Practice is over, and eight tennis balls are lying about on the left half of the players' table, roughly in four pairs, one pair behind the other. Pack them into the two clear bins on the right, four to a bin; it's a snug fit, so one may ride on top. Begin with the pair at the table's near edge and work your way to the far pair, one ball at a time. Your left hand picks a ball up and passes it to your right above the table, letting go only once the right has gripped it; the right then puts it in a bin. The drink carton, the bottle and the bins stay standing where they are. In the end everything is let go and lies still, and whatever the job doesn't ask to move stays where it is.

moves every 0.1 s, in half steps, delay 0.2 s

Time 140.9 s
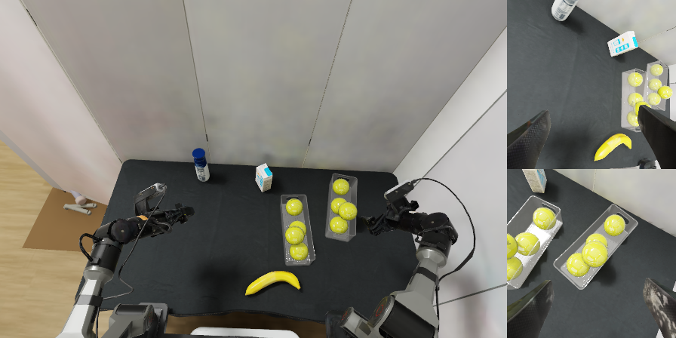C556 R601705348478579557587489549088 L452703343545573552580442512092

hold
hold
hold
hold
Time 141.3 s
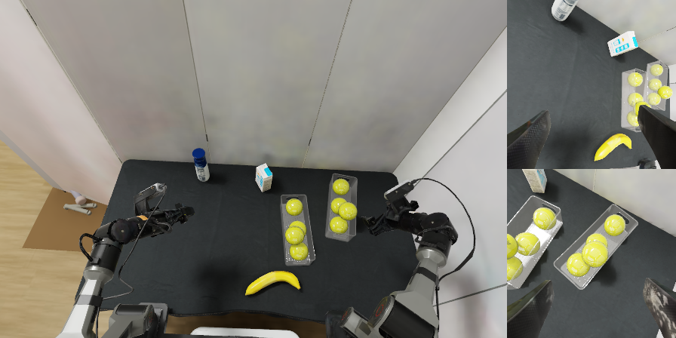C556 R601705348478579557587489549088 L452703343545573552580442512092

hold
hold
hold
hold
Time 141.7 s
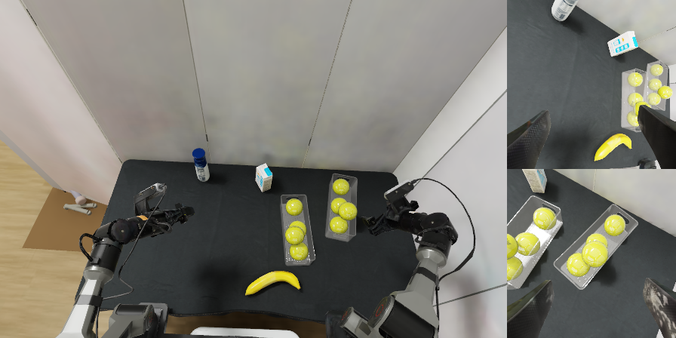C556 R601705348478579557587489549088 L452703343545573552580442512092

hold
hold
hold
hold
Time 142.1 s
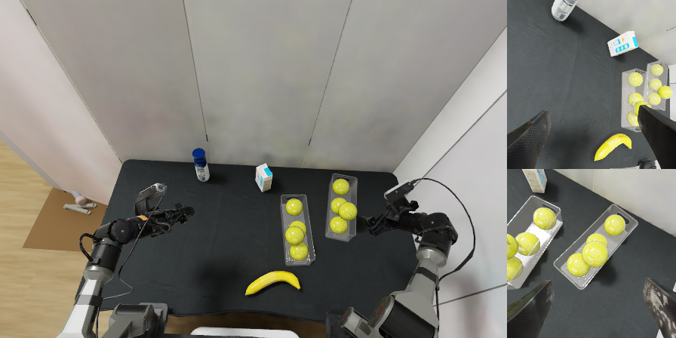C556 R601705348478579557587489549088 L452703343545573552580442512092

done
